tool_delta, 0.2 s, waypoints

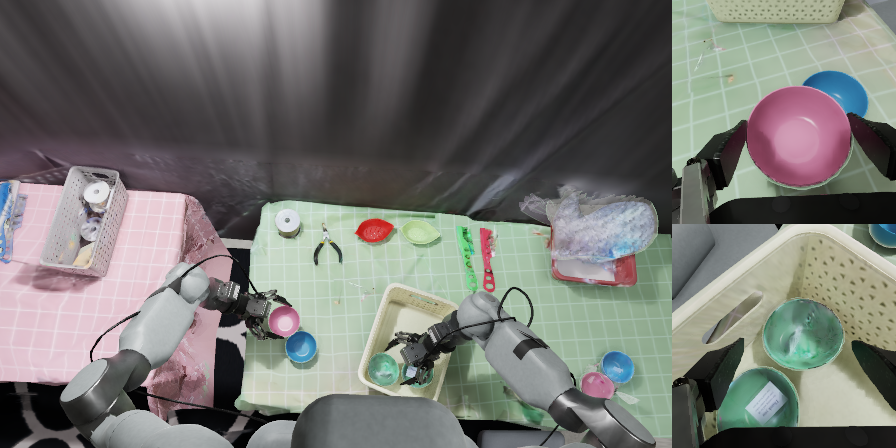R 146 1413 166, -56 79 -26, -41 0 91, 90. L -129 1411 280, 70 70 -15, -20 -1 -98, 81. Camera 1485, 0 93 37, 100 0 0

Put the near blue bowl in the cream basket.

R502491466497500502511 L525500501502501499479
